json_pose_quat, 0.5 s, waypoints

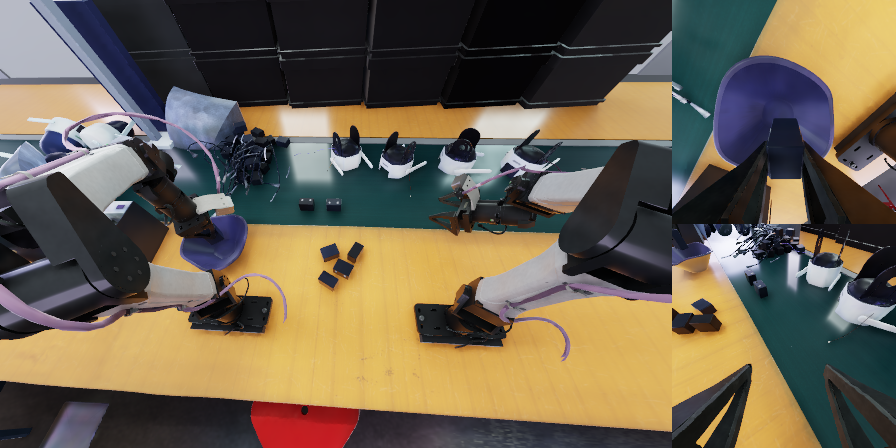R 279 -267 115, 45 73 -51, 85 -52 0, 72. L 180 363 123, 3 -7 -100, -82 -58 2, 30. Camera -93 -5 594, 54 5 -84, 5 -100 -3
{"right": {"position": [0.279, -0.267, 0.115], "rotation": [0.242, -0.759, -0.424, -0.430], "gripper": 0.072}, "left": {"position": [0.180, 0.363, 0.123], "rotation": [0.025, 0.888, -0.458, 0.029], "gripper": 0.030}}

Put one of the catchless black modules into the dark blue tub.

{"right": {"position": [0.279, -0.266, 0.115], "rotation": [0.243, -0.759, -0.424, -0.429], "gripper": 0.073}, "left": {"position": [0.184, 0.379, 0.077], "rotation": [0.023, 0.903, -0.426, 0.038], "gripper": 0.020}}
